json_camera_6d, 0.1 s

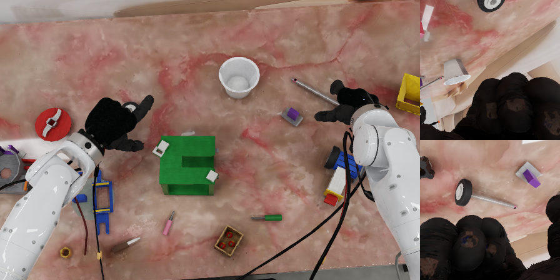R 284 -68 1195, -59 11 80, -49 74 -47, 67, tips -12 -107 205, -9 -192 204, 8 -122 129, 21 -120 123, 32 -118 111. L -177 -47 1173, 44 8 89, 24 -97 -3, 81, tips -40 96 192, -35 198 196, -1 122 125, 9 123 120, 18 125 100. Camera 1214, 0 -35 -94
{"right": {"position": [0.284, -0.068, 1.195], "rotation": [0.642, 0.664, 0.385, -0.485, 0.740, -0.466], "gripper": 0.067, "thumb": [-0.012, -0.107, 0.205], "index": [-0.009, -0.192, 0.204], "middle": [0.008, -0.122, 0.129], "ring": [0.021, -0.120, 0.123], "little": [0.032, -0.118, 0.111]}, "left": {"position": [-0.177, -0.047, 1.173], "rotation": [-0.864, -0.232, 0.447, 0.242, -0.970, -0.035], "gripper": 0.081, "thumb": [-0.040, 0.096, 0.192], "index": [-0.035, 0.198, 0.196], "middle": [-0.001, 0.122, 0.125], "ring": [0.009, 0.123, 0.120], "little": [0.018, 0.125, 0.100]}}

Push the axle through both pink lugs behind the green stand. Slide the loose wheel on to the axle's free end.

{"right": {"position": [0.333, -0.074, 1.234], "rotation": [0.678, 0.697, 0.232, -0.553, 0.692, -0.464], "gripper": 0.067, "thumb": [-0.012, -0.107, 0.205], "index": [-0.009, -0.192, 0.204], "middle": [0.008, -0.122, 0.129], "ring": [0.021, -0.120, 0.123], "little": [0.032, -0.118, 0.111]}, "left": {"position": [-0.182, -0.056, 1.192], "rotation": [-0.876, -0.419, 0.238, 0.419, -0.906, -0.051], "gripper": 0.079, "thumb": [-0.038, 0.097, 0.192], "index": [-0.034, 0.197, 0.197], "middle": [-0.001, 0.122, 0.125], "ring": [0.009, 0.123, 0.120], "little": [0.018, 0.125, 0.100]}}
